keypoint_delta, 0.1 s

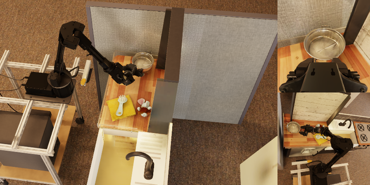R -6 1150 925, 37 57 74, 90 -1 -44, 36. Camera 1209, 0 82 57, 100 0 0

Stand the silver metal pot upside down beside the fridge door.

R501497499531496487467497519
